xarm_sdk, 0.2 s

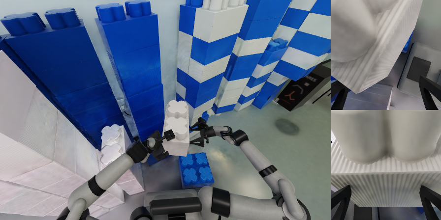R 329 -130 883, 10 90 -42, 98 -17 -12, 90. L 271 31 894, 29 -45 -85, -93 -34 -14, 90. Camera -51 25 1546, 67 -3 -75, -7 -100 -3
right.set_servo_cartesian([329.2, -130.4, 882.5, -164.3, -64.1, 66.1])
right.set_gripper_position(849)
left.set_servo_cartesian([271.4, 30.6, 893.9, -170.7, -31.1, -75.0])
left.set_gripper_position(849)

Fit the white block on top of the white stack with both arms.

right.set_servo_cartesian([318.4, -73.1, 923.9, -165.5, -68.1, 71.1])
right.set_gripper_position(848)
left.set_servo_cartesian([264.9, 48.6, 928.1, -168.4, -33.1, -77.2])
left.set_gripper_position(845)
